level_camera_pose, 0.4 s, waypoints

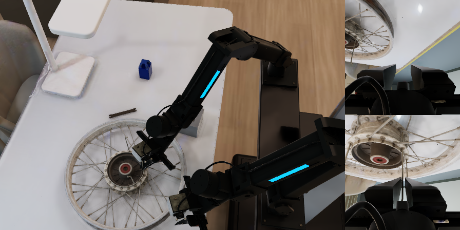R -96 1066 466, -54 71 -45, 65 1 -76, 2. L 13 979 276, -66 72 -19, 27 0 -96, 25. Camera 1218, 0 85 53, 100 0 0
R476767366446571455565501424002 L503745319434572481527500404025

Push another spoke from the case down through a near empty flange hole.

R476767366446570454565501424026 L503745319434572481527500404026
